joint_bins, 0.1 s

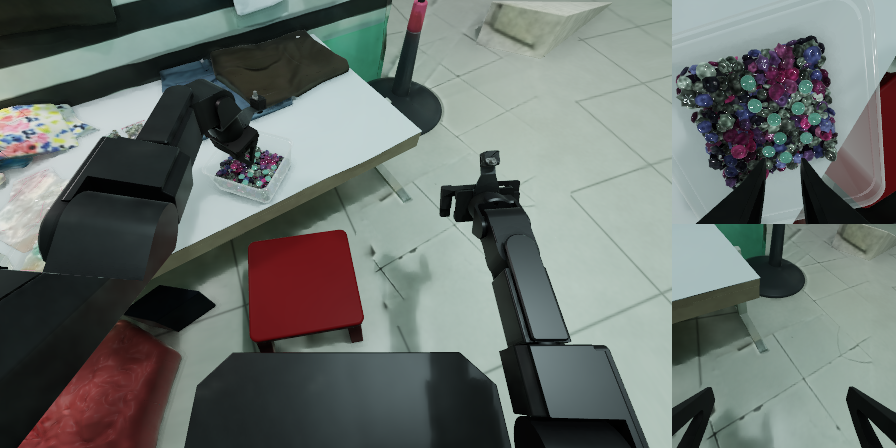R joints -6 8 0 -85 1 1 32, 610 -265 95, 85 -8 -52, 0 -99 14, 99. L joints 48 -11 -12 35 12 -37 -73, 700 232 90, 11 -9 -99, -57 -82 1, 27. Torso joints 243. Base. Camera 219 25 613, 50 0 -86, 0 -100 0

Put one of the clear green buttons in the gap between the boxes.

128 128 128 126 127 128 130 253 128 127 125 130 133 130 125 67 129 128 128 128
